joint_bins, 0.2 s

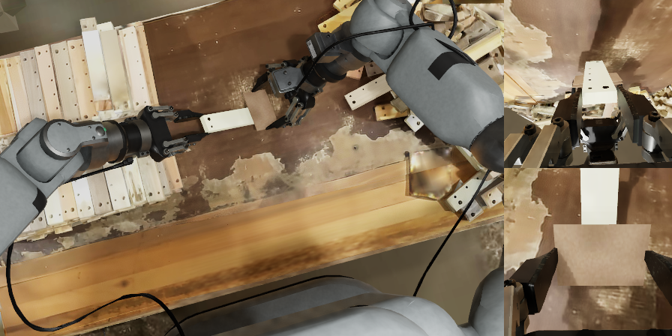R joints -34 58 -15 61 -3 6 -67, 426 -94 43, -7 64 -77, 99 10 0, 75. L joints 17 -46 57 -80 145 1 -32, 413 19 96, 8 -78 -62, 99 10 0, 30. Camera 136 4 1257, 15 -4 -99, -26 -96 0

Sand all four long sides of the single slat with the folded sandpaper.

128 127 129 129 128 128 128 88 128 128 128 128 128 128 128 0
